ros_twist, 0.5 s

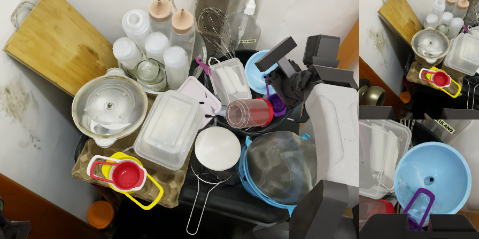R 603 -148 130, 55 28 -78, 74 -60 31, 2. L 116 231 329, 78 20 -60, 25 -97 0, 18. Camera 125 -6 729, 48 15 -86, 28 -96 -1

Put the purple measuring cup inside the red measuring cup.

right_twist: {linear: {x: -0.043, y: 0.027, z: 0.122}, angular: {x: 0.12, y: -0.17, z: -0.05}}
right_gripper: {position: 0.000}
left_twist: {linear: {x: 0.000, y: 0.000, z: 0.000}, angular: {x: 0.00, y: 0.00, z: 0.00}}
left_gripper: {position: 0.018}
